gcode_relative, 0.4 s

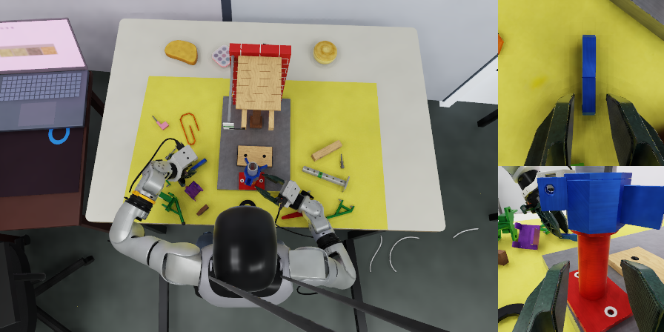R 240 -48 68, 49 87 1, 87 -49 1, 38. L 298 169 18, 32 -46 -83, -81 -59 2, 24. Camera -5 0 1024, 30 -1 -96, 0 -100 1

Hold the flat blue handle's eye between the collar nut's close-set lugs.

T1 G91 G1 X0.0 Y0.0 Z0.0 A0.0 B0.0 C0.0 S39.4
T2 G91 G1 X3.1 Y-4.1 Z-7.5 A0.0 B0.0 C0.0 S22.8
